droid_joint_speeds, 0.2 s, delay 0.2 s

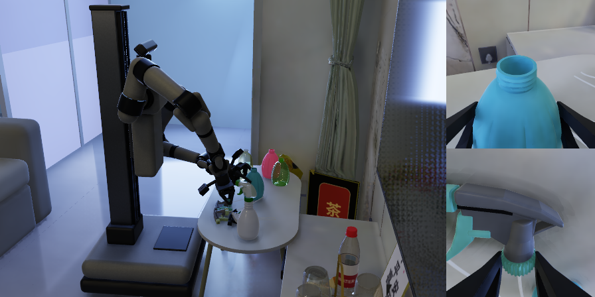R joints -70 28 -113 -92 -66 -9 -31, 339 -73 26, 25 9 -97, -33 94 1, 30. L joints 32 20 -21 -122 -4 5 -1, 432 30 88, 91 -37 -18, -37 -93 0, 73. Camera 501 -1749 876, -10 93 -34, 99 11 0

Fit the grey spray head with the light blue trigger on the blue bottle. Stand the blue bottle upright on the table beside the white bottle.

[0.01, 0.02, -0.01, -0.04, -0.04, 0.05, -0.03, 0.80, 0.00, 0.00, 0.00, 0.00, 0.00, 0.00, 0.00, 0.35]
